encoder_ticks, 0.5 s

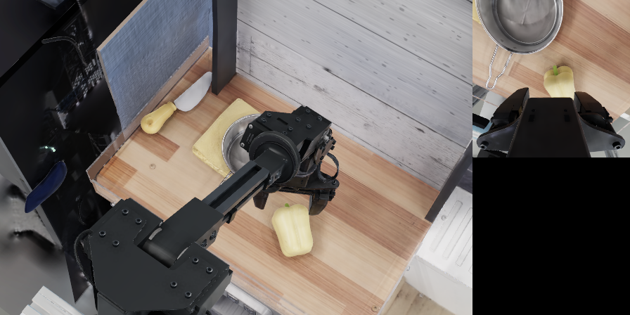R joints 0 14 16 4 62 -31, 314 10 78, -7 4 -100, 48 -87 -7, 51. Camera -4 -140 866, 37 26 -89, 58 -82 0
2043,2208,2230,2093,2754,1695,51

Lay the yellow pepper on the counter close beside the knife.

2027,2194,2309,2066,2652,1512,51
